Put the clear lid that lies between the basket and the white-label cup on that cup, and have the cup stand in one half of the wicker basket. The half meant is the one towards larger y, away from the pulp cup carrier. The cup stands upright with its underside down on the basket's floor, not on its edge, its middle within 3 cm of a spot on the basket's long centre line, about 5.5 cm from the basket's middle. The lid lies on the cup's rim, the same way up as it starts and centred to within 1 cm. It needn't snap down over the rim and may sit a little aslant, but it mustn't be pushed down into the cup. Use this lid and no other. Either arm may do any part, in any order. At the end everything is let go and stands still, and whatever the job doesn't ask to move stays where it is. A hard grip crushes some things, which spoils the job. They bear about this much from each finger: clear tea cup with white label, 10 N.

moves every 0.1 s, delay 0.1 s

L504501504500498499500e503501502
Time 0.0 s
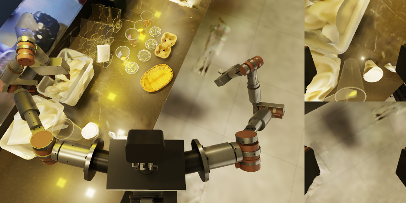C573 R606781380497596528579485560072e650765325 L379736360503600495600497503072e327716340

R499497502 L516505515499493497500e510505508
R500497502 L531510530499486494500e520510515
R500498501 L544516543498480493500e530514521
R499498501 L552523553497476493500e540517525
R499497501 L559530560497473494500e548520526
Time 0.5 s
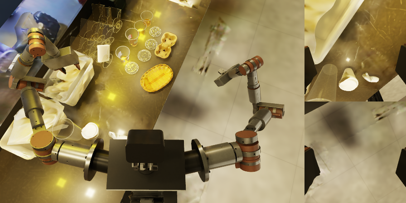C573 R606781380497596528579485560072e650765324 L393740376513599496595488530072e337720347

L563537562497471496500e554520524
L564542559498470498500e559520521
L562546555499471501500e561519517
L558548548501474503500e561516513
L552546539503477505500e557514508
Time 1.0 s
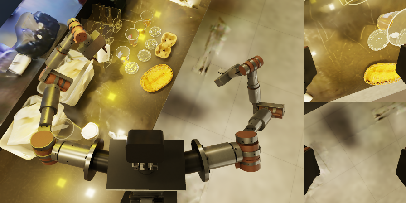C573 R606781380497596528579485560072e650765325 L425761409518598504563486576072e365729358

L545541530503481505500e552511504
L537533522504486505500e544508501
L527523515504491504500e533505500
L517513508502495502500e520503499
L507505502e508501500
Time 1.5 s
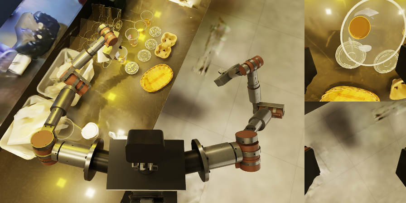C573 R606781380497596528579485560072e650764325 L443778422507599514539485591072e388734359

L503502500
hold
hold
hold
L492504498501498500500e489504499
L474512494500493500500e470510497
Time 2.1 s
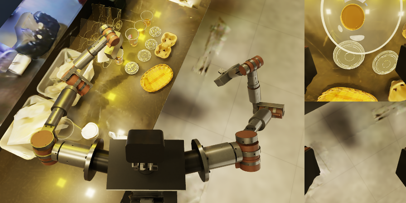C573 R606781380497596528579485560072e650764325 L443779423506599515537484591072e389734359

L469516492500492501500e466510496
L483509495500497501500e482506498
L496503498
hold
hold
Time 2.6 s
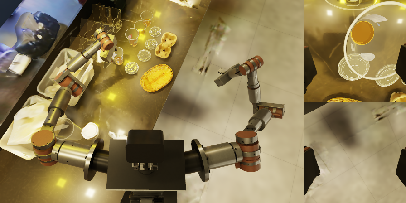C573 R606781380497596528579485560072e650764325 L434783421504599515530484594072e379737358

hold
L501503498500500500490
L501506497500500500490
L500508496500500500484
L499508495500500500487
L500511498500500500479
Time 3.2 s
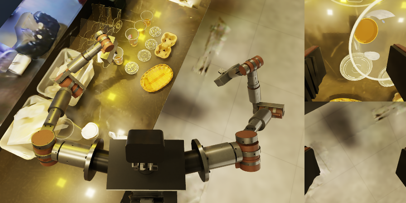C573 R606781380497596528579485560072e650764325 L435786419505599515531484594053e379739358

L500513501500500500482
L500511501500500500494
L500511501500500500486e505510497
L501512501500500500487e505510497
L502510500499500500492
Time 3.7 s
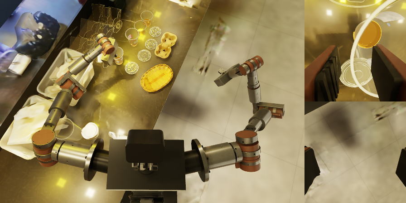C573 R606781380497596528579485560072e650764325 L435791420505599515530484594025e379743356

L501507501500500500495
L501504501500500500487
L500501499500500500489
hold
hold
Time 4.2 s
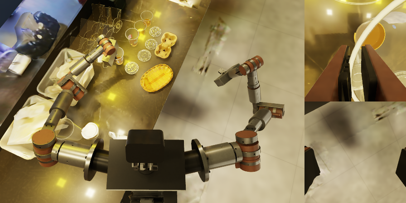C573 R606781380497596528579485560072e650764325 L435794420505599515531484594009e380744356

hold
hold
L500496500
L500493500
L502485499
L504478498
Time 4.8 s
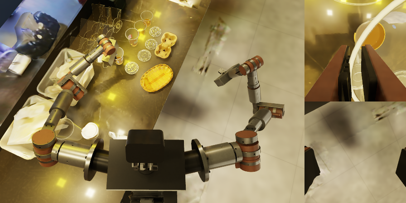C573 R606781380497596528579485560072e650764325 L435792420504599515531485594009e380744356

L511474494
L517473488
L520473486
L520473487e520495502
L512484493e515499500
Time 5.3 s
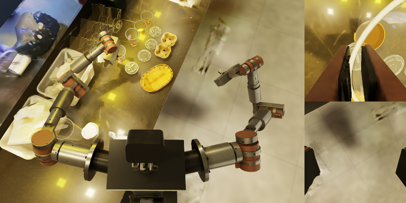C573 R606781380497596528579485560072e650764325 L441779414504599515530485594009e384739358

L506495498
hold
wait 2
L514503492499504500500e509502499
L549509471499512501500e530508496
L585513446499522501500e553514491
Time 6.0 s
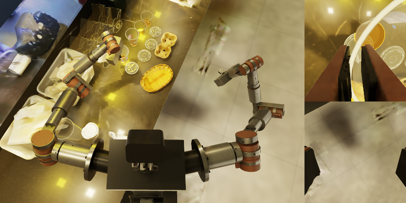C573 R606781380497596528579485560072e650764325 L449777410505599514535485593009e391739357

L600511428500527500500e563515485
L589505428500525498500e558512482
L558501449500517499500e539507486
L523500479500506500500e516502494
L504500496
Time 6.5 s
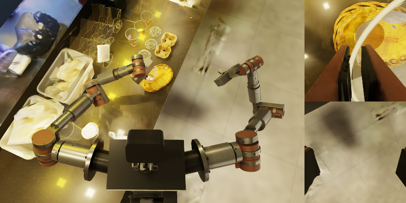C573 R606781380497596528579485560072e650764325 L488780381510599511566485574009e416745351

hold
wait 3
L500506499
L501512498
L501514498
L500514498
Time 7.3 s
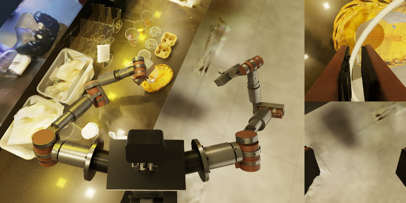C573 R606781380497596528579485560072e650764325 L489783380510599511566485573009e416746350

L500514498
L500512499
L500511499
L500512500
L500510500
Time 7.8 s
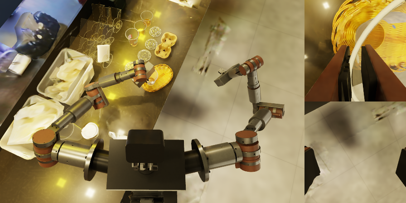C573 R606781380497596528579485560072e650764325 L489790379510599511566485573009e415750349

L499507500
L500504500
L500503500
L500502500500500500510
L500501500500500500510
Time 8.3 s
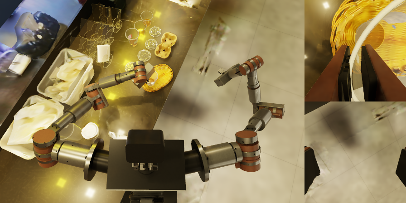C573 R606781380497596528579485560072e650764325 L489793379510599511566485574012e414751349

hold
hold
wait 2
L500494499
L499488498
L498479497
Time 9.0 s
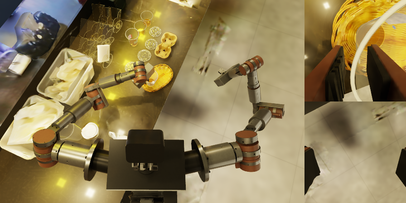C573 R606781380497596528579485560072e650764325 L488792379510599511566485574018e414751349

L497472497
L489467508
L481465518
L477463523
L476464522
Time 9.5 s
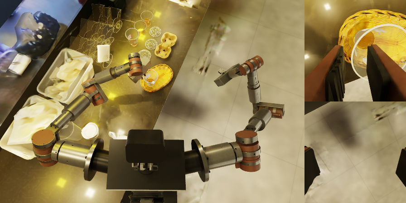C573 R606781380497596528579485560072e650764325 L483776383510599511566485574018e413744352

L486479513
L497494504
hold
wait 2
L497509505501499499500e494506500
L489533518501494498500e481518499
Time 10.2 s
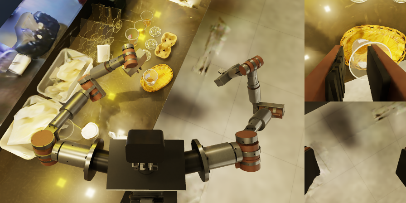C573 R606781380497596528579485560072e650764325 L478769388511599512565484574018e408739355

L476562531501489497500e466531496
L463581537502487498500e456538492
L455586533502487500500e455538489
L457575523502490501500e461531488
L469548512502494501500e473520491
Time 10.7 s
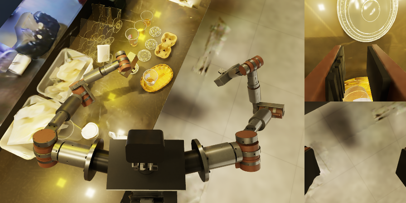C573 R606781380497596528579485560072e650764325 L463803404512598518550478584018e392753352

L486519504e488508496
L497504501
hold
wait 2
L500502501
L499504501
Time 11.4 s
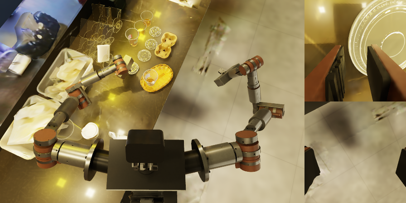C573 R606781380497596528579485560072e650764325 L457812406510598519547478586018e386758350

L499504501
L500503501
L500503501e504507496
L500503500e505508495
L501503499
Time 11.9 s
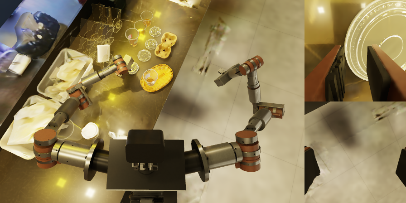C573 R606781380497596528579485560072e650764325 L457813407510597520547477586018e387759349

L500503500
L500503500
L500502500
L500502500
L500503500
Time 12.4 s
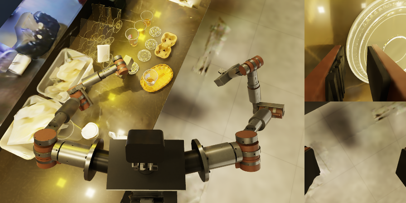C573 R606781380497596528579485560072e650764325 L457815407510597520546477586018e387760349

L500503500
L500502499
L500503499
L500503500e503505496
L500503500e503505496
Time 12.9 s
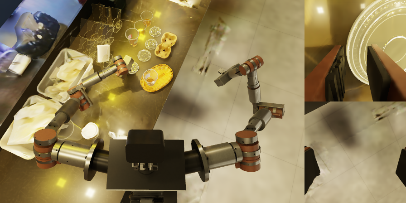C573 R606781380497596528579485560072e650764325 L457815408510597521546477585018e387761348

L500502499
hold
hold
hold
L500502499
L500503499
L500503499
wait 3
L500501499500500500487
L500501499500500500487
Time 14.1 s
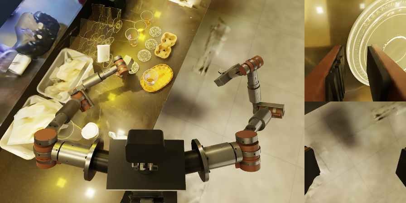C573 R606781380497596528579485560072e650764325 L457815408511597521547476585015e388762348

hold
hold
hold
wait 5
L499501500499500500492
L500501499498501500492
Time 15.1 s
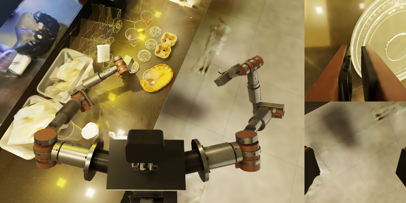C573 R606781380497596528579485560072e650764325 L458815408511597521547476585008e388762347

L500501499499501500493
hold
L499495499
L499488499
L500470500
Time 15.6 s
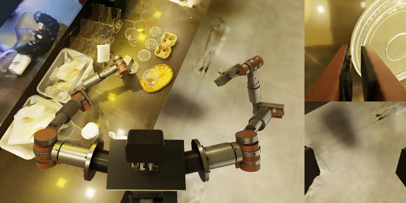C573 R606781380497596528579485560072e650764325 L457815407511598519548478585008e388761348

L500453501
L507449496
L514452490
L520455485
L523458482
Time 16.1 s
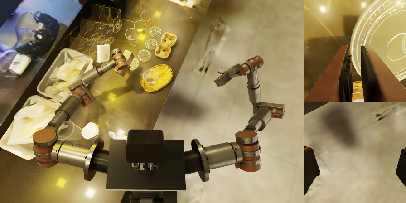C573 R606781380497596528579485560072e650764325 L460793403510598519547479586008e392753352

L524463481
L524466480
L514480489
L505494497
hold
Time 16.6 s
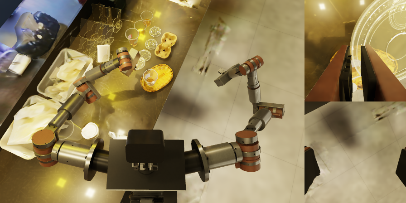C573 R606781380497596528579485560072e650764325 L470777395511597519548478585008e402746354

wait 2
L521502482500507500493e515505495
L557502446501520500493e542513485
L564500437502522499493e547514481
L533499466501511499493e524507489
L507501493
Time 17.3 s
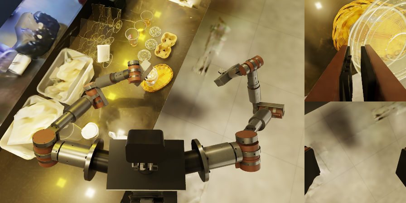C573 R606781380497596528579485560072e650764325 L488777377516597518565476572008e414749350

hold
hold
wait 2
L499505501
L499511502
L499509502
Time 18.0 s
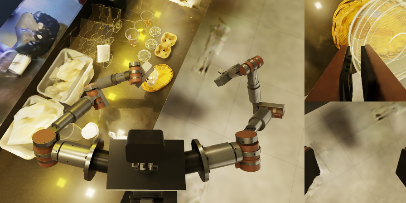C573 R606781380497596528579485560072e650764325 L489779377516597518566476572008e415750349

L499508501
L500509500
L500507499
L500505500
L500502500500500500514
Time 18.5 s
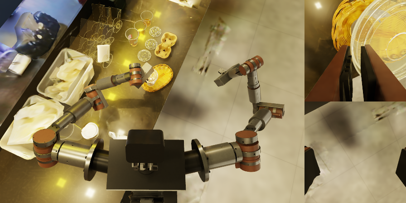C573 R606781380497596528579485560072e650764325 L489783377516597518566476572008e414753348

L500501500500500500511
hold
hold
hold
hold
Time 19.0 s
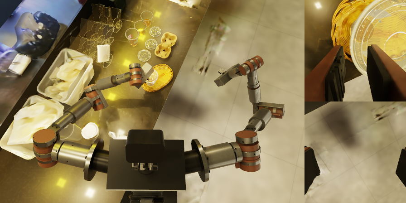C573 R606781380497596528579485560072e650764325 L489783377516597518566476572019e414752348

L500493500500500500505
L500486500500500500505
L500475500500500499518
L500466500500500499517e503475510
L498463497500500500514e502474510
L494463494501500500510
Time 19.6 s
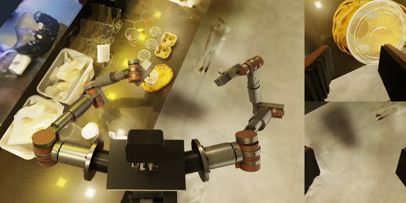C573 R606781380497596528579485560072e650764325 L488773377516597517566477572043e415747351

L497479496
L500494499
hold
hold
hold
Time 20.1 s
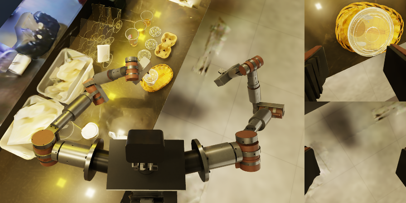C573 R606781380497596528579485560072e650764325 L487765376516597518565476572049e415742352

hold
hold
hold
hold
hold
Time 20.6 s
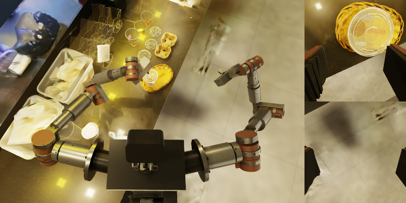C573 R606781380497596528579485560072e650764325 L487765376516597518565476572049e415742352

hold
hold
hold
hold
hold
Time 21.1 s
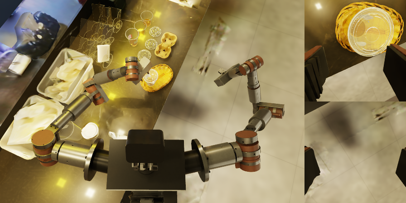C573 R606781380497596528579485560072e650764325 L487765376516597518565476572049e415742352

done
